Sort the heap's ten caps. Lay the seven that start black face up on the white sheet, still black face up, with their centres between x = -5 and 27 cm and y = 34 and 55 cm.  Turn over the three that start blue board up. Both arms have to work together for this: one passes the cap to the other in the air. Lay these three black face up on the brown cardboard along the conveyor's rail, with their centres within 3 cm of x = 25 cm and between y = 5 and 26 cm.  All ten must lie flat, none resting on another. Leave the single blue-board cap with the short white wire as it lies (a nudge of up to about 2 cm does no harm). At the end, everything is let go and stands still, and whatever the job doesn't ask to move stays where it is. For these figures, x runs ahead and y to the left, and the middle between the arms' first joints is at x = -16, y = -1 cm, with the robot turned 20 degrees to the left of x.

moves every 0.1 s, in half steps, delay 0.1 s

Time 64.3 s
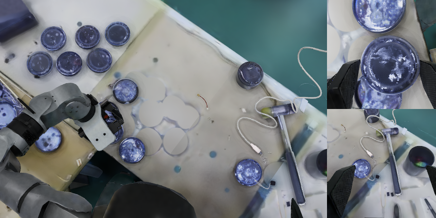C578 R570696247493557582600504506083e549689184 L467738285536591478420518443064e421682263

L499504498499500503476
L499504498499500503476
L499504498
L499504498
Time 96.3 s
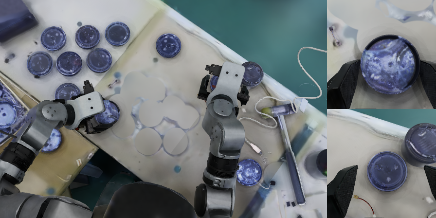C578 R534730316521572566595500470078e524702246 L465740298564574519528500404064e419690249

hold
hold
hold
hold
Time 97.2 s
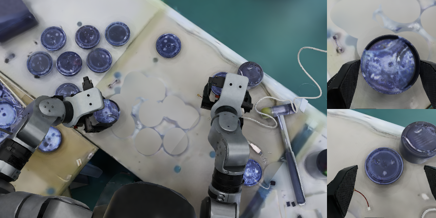C578 R535726310510557581598507484078e530708233 L472727298573568509526485405064e419688254

R480418477564460505500 L587414490448502449490
R481416474565460507500 L586422486444504448490
R487416471565460507500 L586420486444504448490
R490418469565462507500 L584420488444504448490
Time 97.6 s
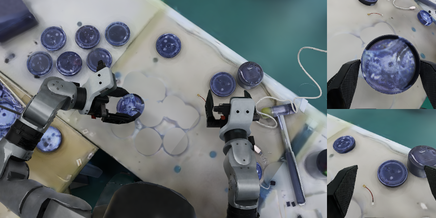C578 R532716306489530595599512508078e536710219 L485715297588547492516454413064e425690261

R496420468565462507500 L582418489444504448490
R501426464564464505500 L585416490444506448490
R506428460562466504500 L583414491446506448490
R507432456562466504500 L582414493446504450490
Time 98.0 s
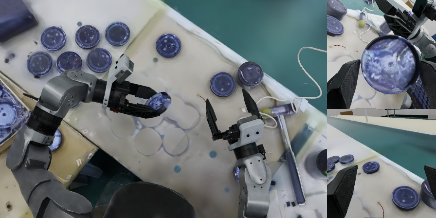C578 R529704300465493593593509536078e538709212 L501703296597514479496426433064e435695268

R509436455560468504500 L580410496448504449490
R509440455558468505500 L577408499450504449490e587530510
R508442458556470505500 L575410498453504450490e589528503
R509452462547474504500 L563420499459504456490
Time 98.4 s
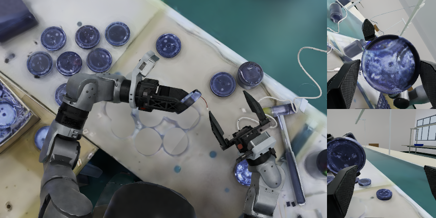C578 R528692293446461575582496557078e539709215 L516690295596479479472413459064e448700270

R510460465541480504500 L552428500465504463490
R510472472530484503500 L540442500476502470490
R510478478524488503500 L531450499481502474490
R510488486513494502500 L516462499490502482490
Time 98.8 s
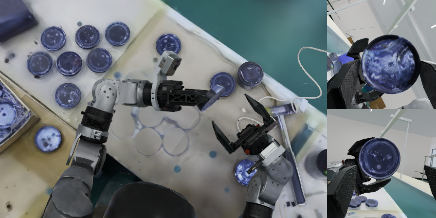C578 R528686288439445557574485565078e539709220 L524682295590458486456413477064e458703268

R508494493506500500500 L508470500496502489490
R508500498 L502478499502502493490
R508500498 L503478495505502494490
R508500498 L503480495505502494490
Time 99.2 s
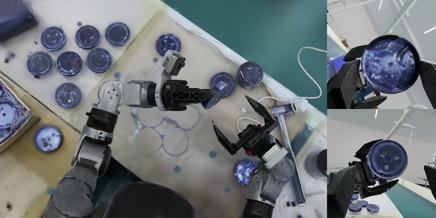C578 R529686288439444556574484566078e539709221 L524681296589457487455413478064e460703268

R508500498 L503480495505502494490
R506500498 L503482495503502495490
L503488495
L501494496
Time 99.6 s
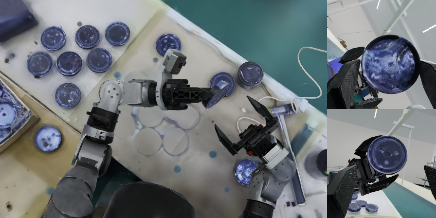C578 R529685288439444556574484565078e539709221 L525679295588455486453415477064e460703268

hold
hold
hold
hold
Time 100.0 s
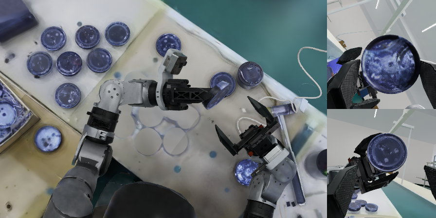C578 R529685288439444556574484565078e540709221 L525678295588455486453415477064e460703268

R481488514498496501500
R465478530496492501500
R453470538497492499500
R453472538497494499500
R463478528
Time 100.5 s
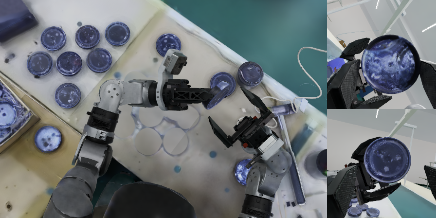C578 R523681293437445555572484567078e539709224 L525678295588455485453415477064e460703268

R471482522
R483490512
R489494505
R492498502
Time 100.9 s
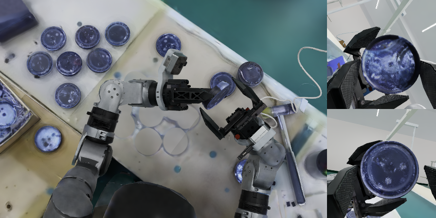C578 R521679295437446555572485567078e539709226 L525678295588455485453415477064e460703268

R494498502
R494498502501500502463
R494498502501500502463
R496498501500500500475
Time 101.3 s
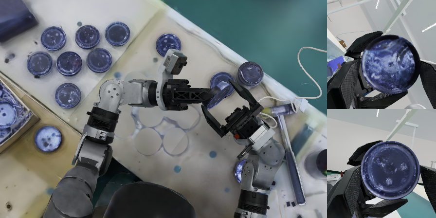C578 R521679295437445555572485567065e539709226 L525678295588455486453415477064e460703268

R496498501500500500477
R498498501500500500477
R498498501500500500477
hold
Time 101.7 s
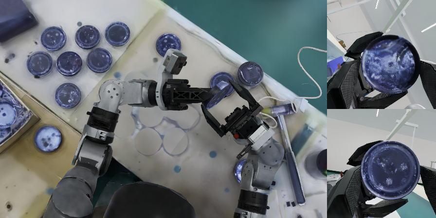C578 R521679295437445555572485567065e539709226 L524678295588455486452415477064e460703268

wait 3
L502504499
hold
hold
L500502500500500500514
L500502500500500500514
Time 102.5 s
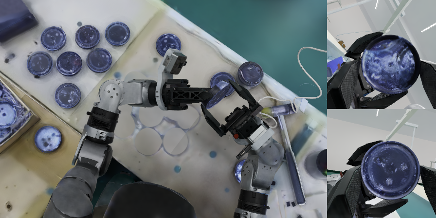C578 R521679296437445556573485567065e539709226 L524678295588454486452415477065e460703268

L500502500500500500512
hold
R517520493497502497490 L475510508
R528540489489504493490 L453522511
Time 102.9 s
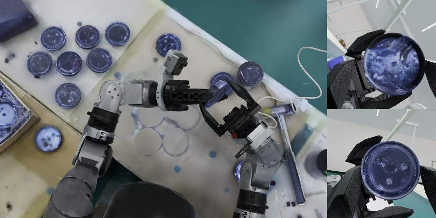C578 R520679295437446555572485568065e539709225 L524679295588454485452415477077e459703269

R523564514469512487490 L427534523
R510572539454518479490 L414532527
R493580559443522472490 L418526534
R488584562439522471490 L429520533
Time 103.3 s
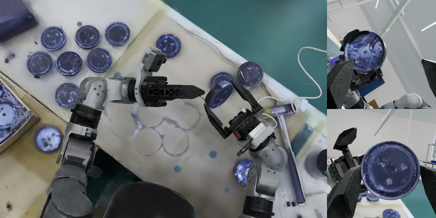C578 R522692301438471573577493563065e542708223 L509685300588455485452415477077e450700271

R488588562436522470490 L446512529
R491588564436522470490 L457508524
R492590561438522469490 L477504514
R496592560436524470490 L488502508
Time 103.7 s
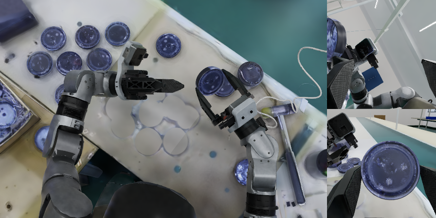C578 R520706313446510584584500554065e544705229 L503686302588454485452415478077e447697273

R497594558436524470490 L495498506
R499594557434524470490 L495496506
R502598552434524470490 L495496506
R505598549434524470490 L495496506
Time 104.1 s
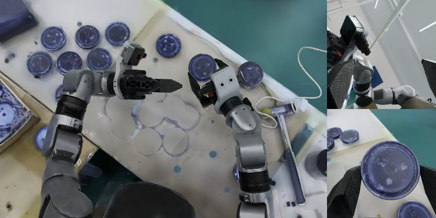C578 R518717322459543581590502544065e542701241 L503686302588454485452415478077e447697273

R508598539444522474490 L495496506
R511600534449522476490 L497496505
R514594519466516484490 L499498503
R516584510479510488490 Le491492505
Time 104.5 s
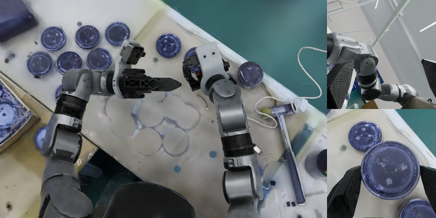C578 R517732329474569567594502534065e535693254 L502686303588454485452415477077e446697273

R516562503492506494490 Le491492505
R511540503
R507518502
R504502505
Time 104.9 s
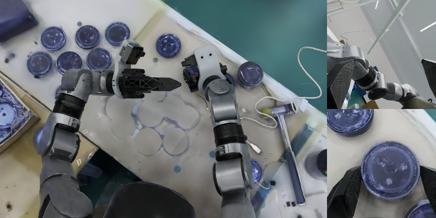C578 R519741329478573565595501531065e531690257 L502686303588455485452415477077e445696273

R502496506
R501496504
R501496504
R501496504
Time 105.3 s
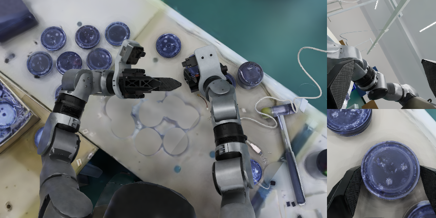C578 R519741329478572565595501531065e531689257 L502686303588454485452415477077e445696273

R501496502
R501496502
R499496503
hold
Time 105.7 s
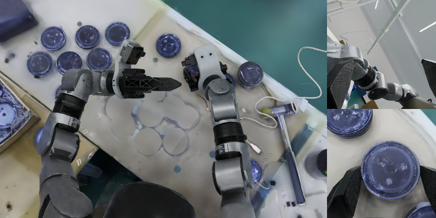C578 R519740329478572566595501531065e531689258 L502686303588454485452415477077e445696273

hold
hold
hold
R500498500500500500515
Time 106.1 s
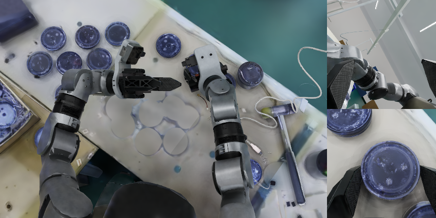C578 R519741329478572565595501531065e531689257 L502686303588454485452415477077e445696273

R500498500500500500515
R500468500500500500512
R503442495
R507420481
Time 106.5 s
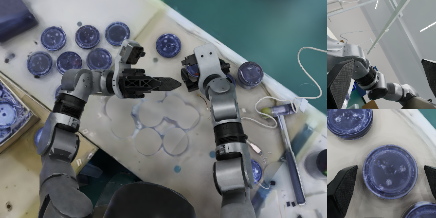C578 R519736330478572566595500531078e532690257 L502686303588454485452415477077e445696273

R508418466
R508430460
R509444462
R507470475
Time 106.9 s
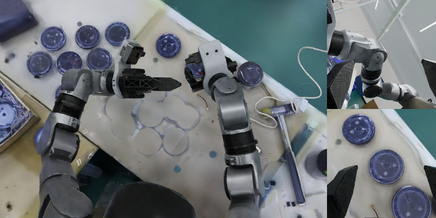C578 R520723324478572566595500532078e537692254 L502686303588454485452415477077e445696273

R506488486
R502502493
R503504497
R505504496
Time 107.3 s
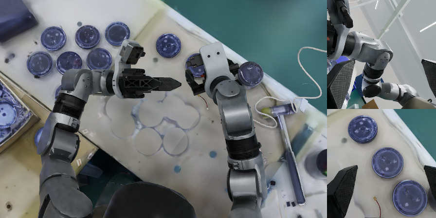C578 R520721323478572566595500532078e538692253 L502686303588454485452415477077e445696273

R505506496
R503506497
hold
hold
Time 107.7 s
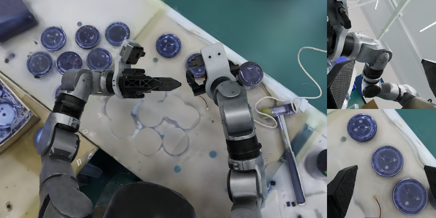C578 R521722323478572565595501531078e538692253 L502686303588454485452415477077e445696273

hold
hold
hold
hold
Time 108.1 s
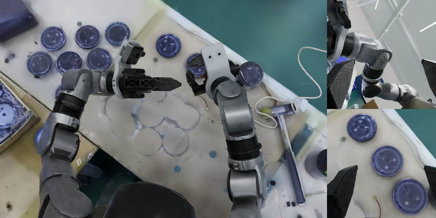C578 R521722323478572565595501531078e538692253 L502686303588454485452415477077e445696273

hold
hold
hold
hold
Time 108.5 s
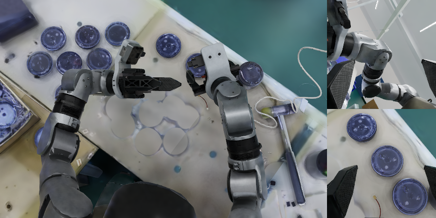C578 R521722323478572565595501531078e538692253 L502686303588454485452415477077e445696273

hold
hold
hold
hold
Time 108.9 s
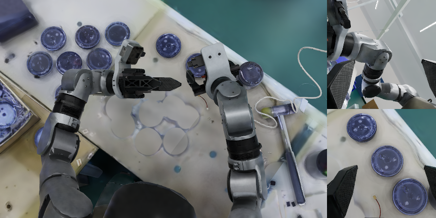C578 R521722323478572565595501531078e538692253 L502686303588454485452415477077e445696273

done
